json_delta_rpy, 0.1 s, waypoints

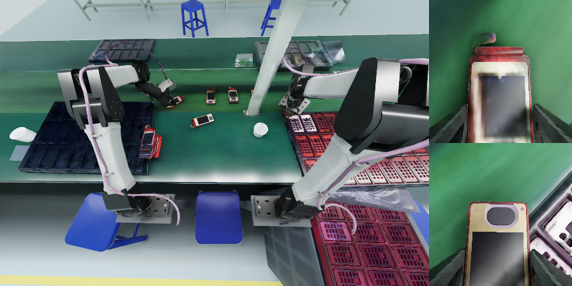R 453 -393 56, 38 -43 -82, -69 -72 6, 54. L 530 242 20, 26 -47 -84, -81 -58 7, 54. Camera 22 -20 558, 41 3 -91, 2 -100 -2

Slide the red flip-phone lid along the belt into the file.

{"right": {"position": {"x": -18.9, "y": 27.3, "z": 28.9}, "rotation": {"roll": -0.4, "pitch": -5.1, "yaw": 12.7}, "grip": 0.43}, "left": {"position": {"x": 13.4, "y": 7.6, "z": 23.5}, "rotation": {"roll": 0.4, "pitch": -2.9, "yaw": 8.0}, "grip": 0.43}}
